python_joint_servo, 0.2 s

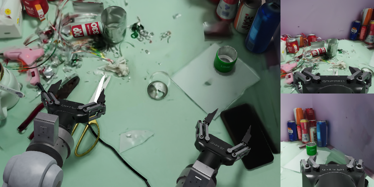R joints -75 69 -14 108 26 -1 83, 426 -255 105, 75 -59 -29, -62 -78 0, 80. L joints 72 -73 -12 -108 -17 35 -5, 552 77 116, 85 -31 -44, -34 -94 0, 102. Camera 84 1 1017, 43 -5 -90, -12 -99 0
right.servo_j([-1.301, 1.202, -0.246, 1.883, 0.451, -0.009, 1.451])
right.gripper.move(0.080)
left.servo_j([1.264, -1.280, -0.218, -1.893, -0.289, 0.614, -0.084])
left.gripper.move(0.102)

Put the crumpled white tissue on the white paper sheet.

right.servo_j([-1.454, 1.136, -0.158, 2.036, 0.435, -0.046, 1.345])
left.servo_j([1.153, -1.266, -0.130, -1.800, -0.348, 0.636, -0.123])
